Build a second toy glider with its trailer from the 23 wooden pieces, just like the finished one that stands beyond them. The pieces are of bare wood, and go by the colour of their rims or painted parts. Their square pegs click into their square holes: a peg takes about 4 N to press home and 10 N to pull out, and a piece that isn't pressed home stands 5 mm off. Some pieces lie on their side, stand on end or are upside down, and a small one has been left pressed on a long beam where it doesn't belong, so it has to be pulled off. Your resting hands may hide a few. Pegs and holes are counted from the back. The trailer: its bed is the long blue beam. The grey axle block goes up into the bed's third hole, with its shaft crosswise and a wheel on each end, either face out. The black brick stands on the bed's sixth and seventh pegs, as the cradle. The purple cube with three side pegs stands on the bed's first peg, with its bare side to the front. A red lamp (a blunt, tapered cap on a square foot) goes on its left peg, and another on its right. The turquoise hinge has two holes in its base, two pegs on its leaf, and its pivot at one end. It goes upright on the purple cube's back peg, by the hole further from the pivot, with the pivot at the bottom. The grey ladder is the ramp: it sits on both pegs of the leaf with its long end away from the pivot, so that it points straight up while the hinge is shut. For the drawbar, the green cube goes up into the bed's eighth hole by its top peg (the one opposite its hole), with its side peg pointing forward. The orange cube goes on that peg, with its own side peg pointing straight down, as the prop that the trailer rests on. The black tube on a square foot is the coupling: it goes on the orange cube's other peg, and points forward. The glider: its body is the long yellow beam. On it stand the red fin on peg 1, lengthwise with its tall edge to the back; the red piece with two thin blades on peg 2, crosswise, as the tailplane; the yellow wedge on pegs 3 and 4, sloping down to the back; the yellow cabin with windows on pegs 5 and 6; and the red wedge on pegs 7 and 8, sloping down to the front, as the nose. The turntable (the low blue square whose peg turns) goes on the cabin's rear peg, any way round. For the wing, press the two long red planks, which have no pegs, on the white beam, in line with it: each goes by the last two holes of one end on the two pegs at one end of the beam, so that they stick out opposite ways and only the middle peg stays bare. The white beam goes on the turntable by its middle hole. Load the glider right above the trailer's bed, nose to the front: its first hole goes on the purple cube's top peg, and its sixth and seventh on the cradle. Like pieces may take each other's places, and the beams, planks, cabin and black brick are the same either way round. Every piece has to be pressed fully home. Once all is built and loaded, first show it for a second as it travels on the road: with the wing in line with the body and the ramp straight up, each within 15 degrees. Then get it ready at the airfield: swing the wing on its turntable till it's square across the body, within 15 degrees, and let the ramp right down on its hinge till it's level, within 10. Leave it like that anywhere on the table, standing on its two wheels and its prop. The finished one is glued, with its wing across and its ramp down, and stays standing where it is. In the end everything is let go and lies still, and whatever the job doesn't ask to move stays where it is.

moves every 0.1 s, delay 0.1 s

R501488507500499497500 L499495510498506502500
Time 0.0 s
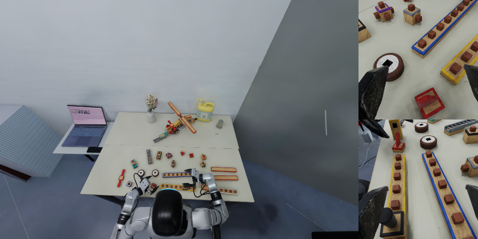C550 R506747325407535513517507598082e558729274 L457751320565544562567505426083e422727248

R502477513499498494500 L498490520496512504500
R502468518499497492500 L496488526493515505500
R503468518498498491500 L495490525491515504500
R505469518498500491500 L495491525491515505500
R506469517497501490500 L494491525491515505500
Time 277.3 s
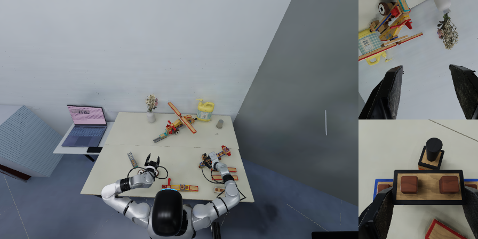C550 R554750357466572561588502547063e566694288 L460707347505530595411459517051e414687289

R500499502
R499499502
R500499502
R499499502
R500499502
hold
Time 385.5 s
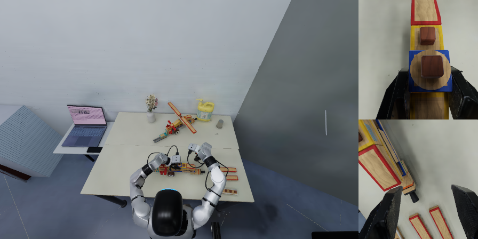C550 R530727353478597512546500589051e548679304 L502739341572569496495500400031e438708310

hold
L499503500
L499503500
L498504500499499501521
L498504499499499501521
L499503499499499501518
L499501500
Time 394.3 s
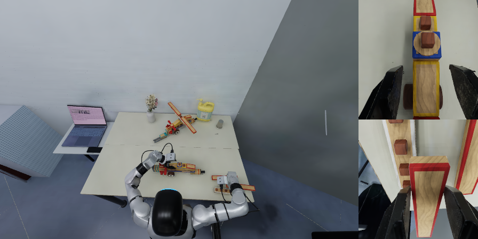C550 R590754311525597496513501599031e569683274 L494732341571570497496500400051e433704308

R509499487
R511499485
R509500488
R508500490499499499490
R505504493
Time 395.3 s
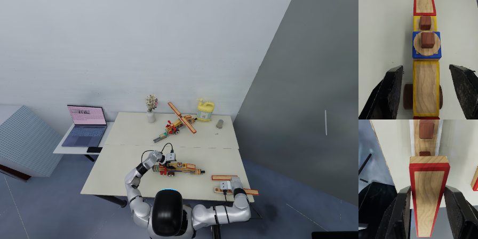C550 R594756306525597497511501599031e570683271 L494732341571570497496500400051e433704308

R502503498
R502502498
R502501498
R502501498
R502501498
R502501499
hold
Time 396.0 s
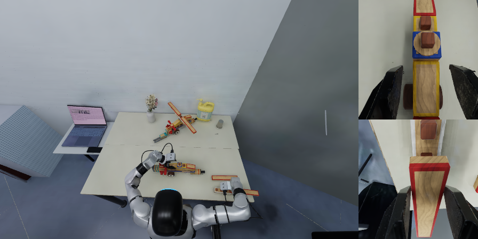C550 R594757305526596496512501599031e570683272 L494732341571570497496500400051e433704308

hold
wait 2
R501503500
R501506500501501500490
R501506500
R500505499
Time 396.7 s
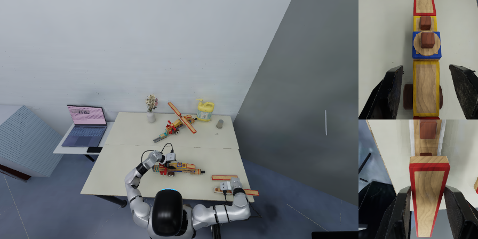C550 R594758306526596497511500599031e570684272 L494732341571570497496500400051e433704308

R500504498
R500503497
R500501497
R500501498
R500501498
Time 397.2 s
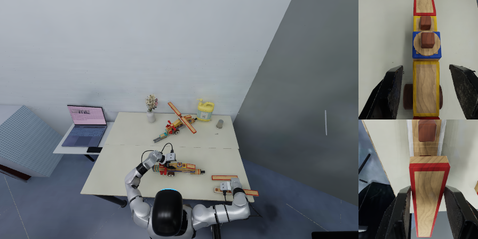C550 R594759305527596497512500599031e570684273 L494732341571570497496500400051e433704308

R500501498
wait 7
R500501500
R500502500
R500502499
R499503500
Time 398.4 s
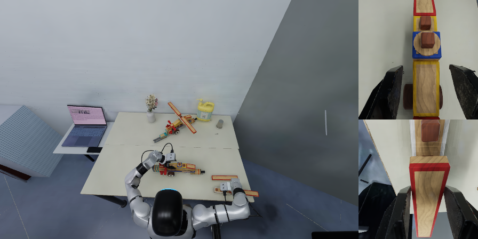C550 R595760305526596496512500599031e570684273 L494732341571570497496500400051e433704308

R499503500
R499504500
R499505500
R500500500
R500500500
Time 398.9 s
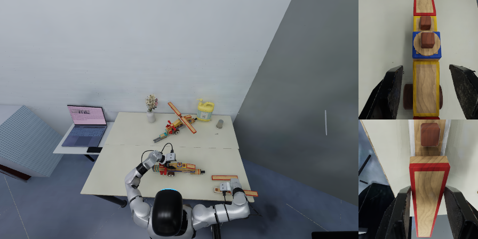C550 R594761305526596497512500599031e570685274 L494732341571570497496500400051e433704308

hold
hold
hold
hold
R498504499500499501490
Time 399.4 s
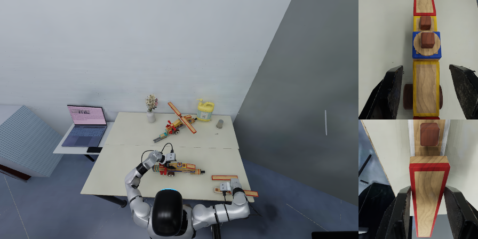C550 R594761305526596496512500599031e570685274 L494732341571570497496500400051e433704308

R496507497499499501490
R497506497
R497506497
R496507497498499502490
R495509495497499502490
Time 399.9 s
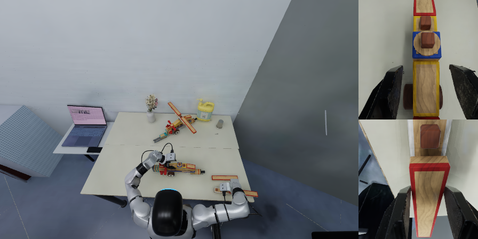C550 R594762305527596497512500599031e570685274 L494732341571570497496500400051e433704308

R493510493496498503490
R494509493497499503490
R500500500500500500490
R500500500
R499502499
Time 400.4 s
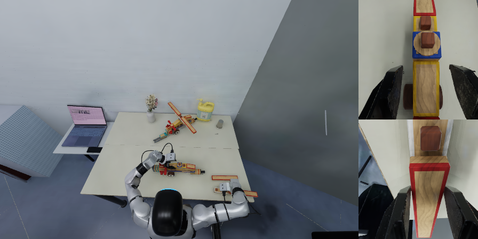C550 R594762305526597496513500599031e570685275 L494732341571570497496500400051e433704308

R499502499
R499502499499499501521
R499502499499499501521
R499501499499499500518
hold
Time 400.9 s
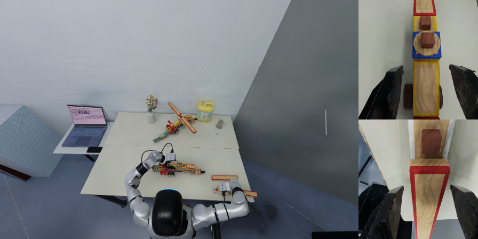C550 R594763305525597496512501599051e570685275 L494732341571570497496500400051e433704308

hold
hold
hold
R499492500
R499484500
R497477500
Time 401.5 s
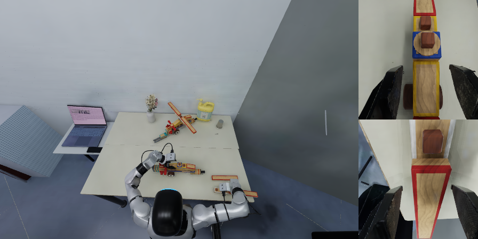C550 R593760304525597496513501599051e570685274 L494732341571570497496500400051e433704308

R496475502
R499485514500497496500
R503496527500495492500
R506503535500495490500
R509503535501496489500
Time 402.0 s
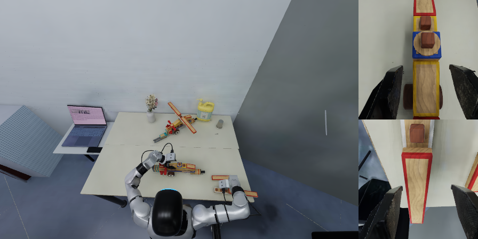C550 R593756311531595495508502600051e569684275 L494732341571570497496500400051e433704308

R507501523501498492500
R507501521501498493500
R507501520501498493500
R506501523501497493500
R505499516502499495500
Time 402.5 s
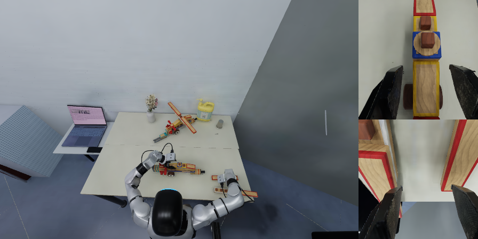C550 R596758321542591496504502600051e567688286 L494732341571570497496500400051e433704308

R505499514501499496500
R504499512501499496500
R503500513501498496500
R503500511501498496500
R503499511501498496500
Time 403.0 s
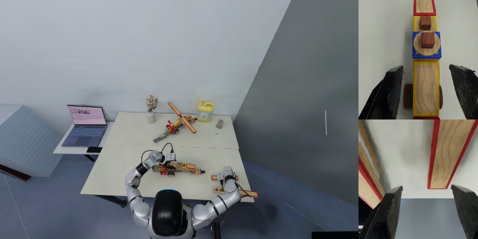C550 R597759325547588497502502600051e565690290 L494732341571570497496500400051e433704308

R503499511501499497500
R503499511501499497500
R502499509
R501498506
R501498503
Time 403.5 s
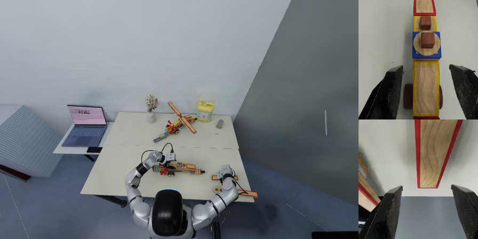C550 R598759328549587498501502600051e563692292 L494732341571570497496500400051e433704308

R500499502
R500499502
R500499502
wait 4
R503505501
R506510502501500499500
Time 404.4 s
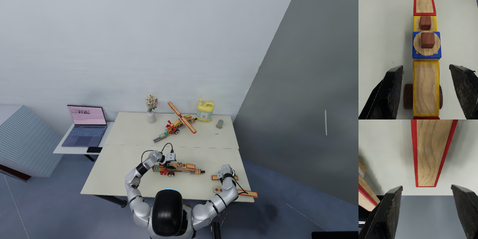C550 R598759328549587498501501600051e563693293 L494732341571570497496500400051e433704308

R507511502
R506509502
R504508501
R503508500
R503508499
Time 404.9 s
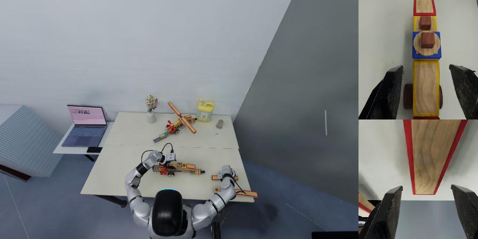C550 R601764329551586499500501600051e562697294 L494732341571570497496500400051e433704308

R502506499
R502505499
R502505499
R501504499
R501502499
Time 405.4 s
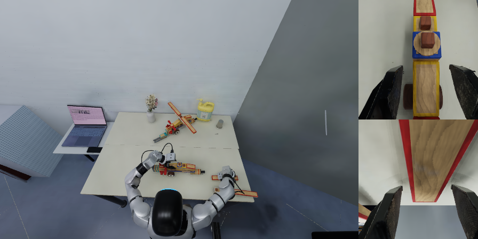C550 R601766329551586499500501600051e561698295 L494732341571570497496500400051e433704308

R501500499500501500460
R501500499500501500460
R501500499500501500463
R501500498500501500470
R501500498500501500470
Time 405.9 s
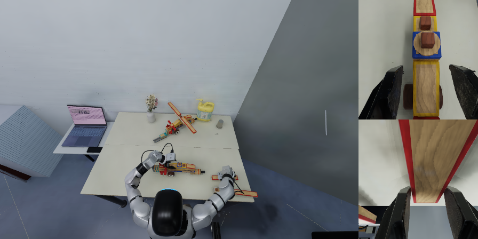C550 R601766329551586499500501600031e561699295 L494732341571570497496500400051e433704308

R501500498500501500470
hold
hold
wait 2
R500494500
R500488500
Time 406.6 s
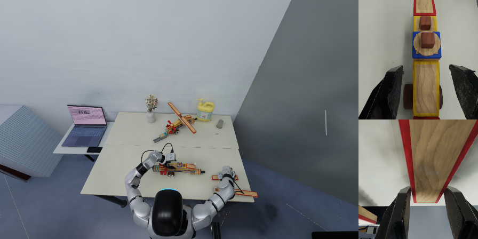C550 R601766329550586499501500600031e562697294 L494732341571570497496500400051e433704308

R500478501
R500472502
R489481493496500496490
R477494485492501494490
R467500482492501493490
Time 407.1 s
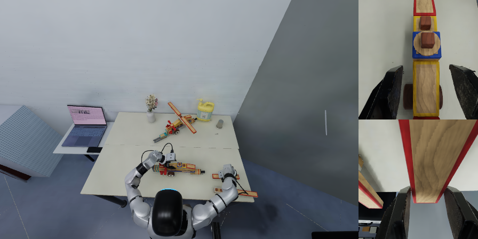C550 R598758326551586495503504600031e563691292 L494732341571570497496500400051e433704308

R466496483495502493490
R465492485499502495490
R464490486502502497490
R464489486504502500490
R466490488505502502490
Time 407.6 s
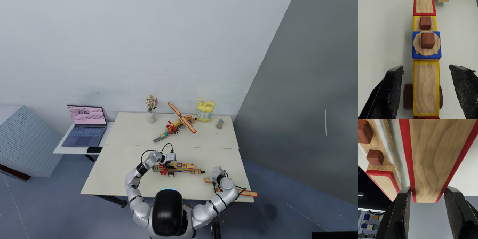C550 R583756319556582489508508599031e563687292 L494732341571570497496500400051e433704308

R475492492504502502490
R477493495504501503490
R479494496504501504490
R479494497504501505490
R482495498504500504490
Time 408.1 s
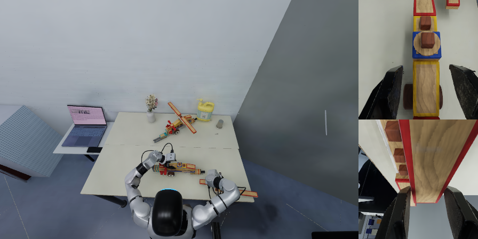C550 R574753314552585490512504599031e564686291 L494732341571570497496500400051e433704308

R485495500504500503490
R489499502503499502490
R493503505503498501490
R495506506502498501490
R495508505
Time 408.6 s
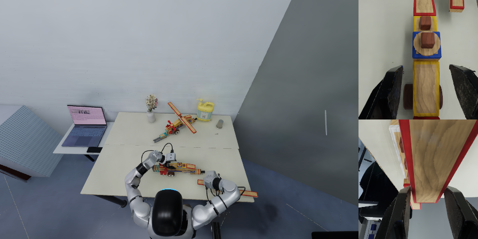C550 R572754313551586491513502599031e564686290 L494732341571570497496500400051e433704308

R495507506
R495504505
R496501506
R496500505
R496499504
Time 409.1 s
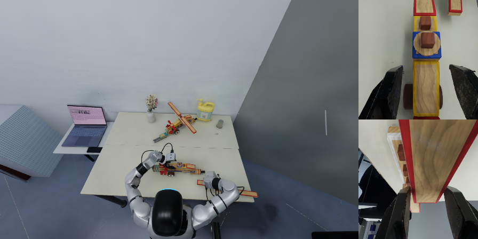C550 R572756314551586492513502599031e563687291 L494732341571570497496500400051e433704308

R496500504
R496500504
R496500503
R497500502
hold
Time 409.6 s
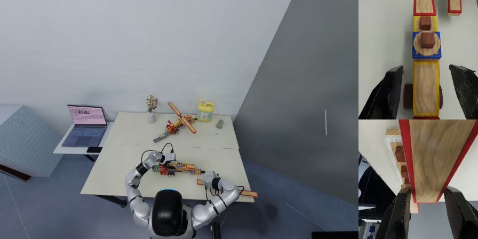C550 R571755314550586493512501599031e563687291 L494732341571570497496500400051e433704308

hold
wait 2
R500502493
R499504488
R499504486
R500503488
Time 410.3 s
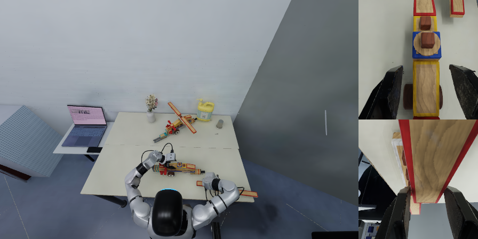C550 R570757311550586494511501599031e564688291 L494732341571570497496500400051e433704308

R500502490
R500502491
R500501493
R501503495
R501504498
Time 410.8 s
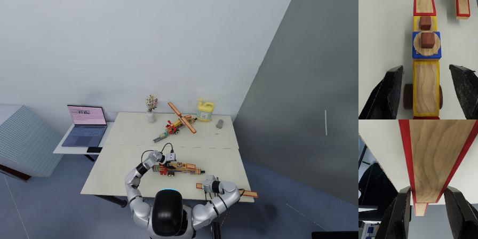C550 R570758309550586494511501599031e565689290 L494732341571570497496500400051e433704308

R501505498
R500504499
R501502499
hold
hold
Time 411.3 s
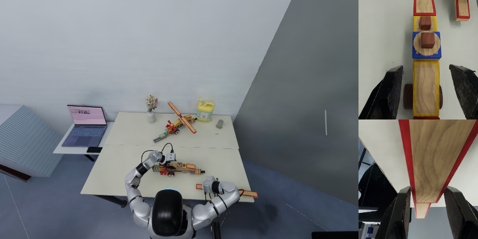C550 R570759308550586494511501599031e565690290 L494732341571570497496500400051e433704308

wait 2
R501501498
R500501498
R500502498
hold
R500502500
R500502500
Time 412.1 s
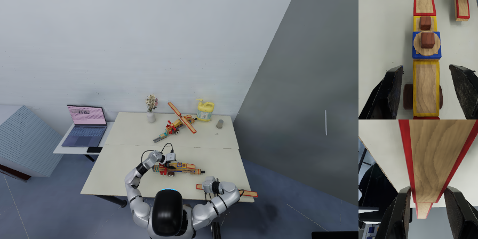C550 R570760308550586494512501599031e565690290 L494732341571570497496500400051e433704308

R499503500
R499503500
R499503500
R500503500
R499504499498500500490
